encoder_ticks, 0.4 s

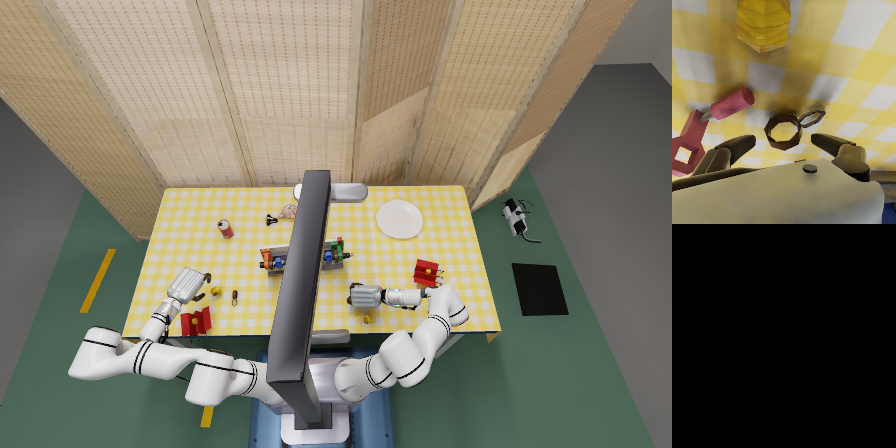R joints 38 -91 5 -45 -150 72 -16, 343 -167 32, 49 10 -87, -19 98 1, 52, tips -7 64 135, -6 135 142, -14 89 85, -32 88 81, -51 93 79. L joints -16 -51 3 -92 101 74 1, 331 373 193, 19 -32 -93, 87 -39 31, 34, tips 13 67 134, 16 124 141, 20 86 84, 37 87 77, 56 94 73. Camera -163 -44 1365, 53 -3 -85, -5 -100 1
2480,1012,2102,1540,347,2866,1870,52,-7,64,135,-6,135,142,-14,89,85,-32,88,81,-51,93,79,1862,1466,2080,997,3194,2888,2059,34,13,67,134,16,124,141,20,86,84,37,87,77,56,94,73

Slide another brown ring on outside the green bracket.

2478,980,2099,1590,345,2886,1876,57,-7,65,135,-6,135,142,-14,89,85,-32,88,81,-51,93,79,1862,1466,2080,997,3194,2888,2059,37,13,68,134,16,123,141,20,86,84,37,87,77,56,94,73
